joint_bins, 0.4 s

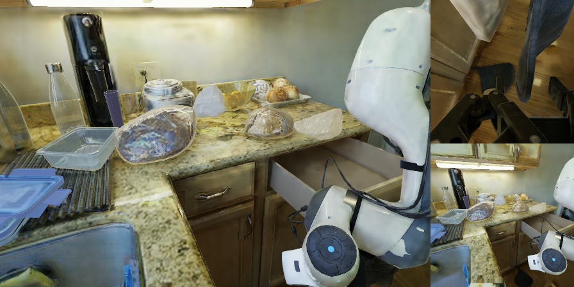R joints 18 56 26 -119 -78 125 14, 341 248 -252, 20 -51 -84, -98 -13 -16, 54. Camera 154 696 334, 76 -49 -42, -56 -83 -4

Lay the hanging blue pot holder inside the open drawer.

129 128 127 128 129 128 129 156
